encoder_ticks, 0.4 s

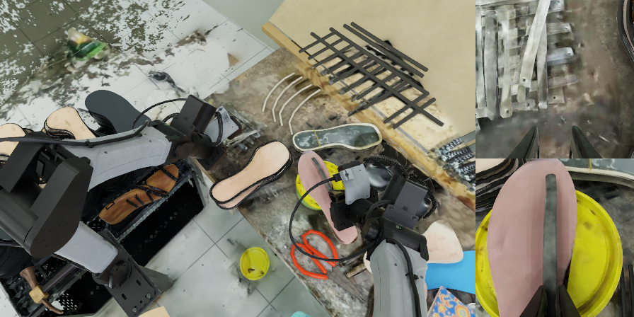R joints 17 123 91 -26 -30 -38, 467 -6 87, 28 62 -74, 90 -43 -2, 9. L joints 10 95 49 -15 9 15, 373 280 52, 51 -7 -86, -12 -99 1, 23. Camera 152 -4 766, 30 30 -91, 70 -72 -1
2247,3445,3079,1748,1701,1618,9,2164,3128,2604,1883,2153,2214,23

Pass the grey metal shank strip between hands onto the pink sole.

2249,3448,3081,1755,1702,1618,1,2164,3128,2604,1883,2153,2214,24
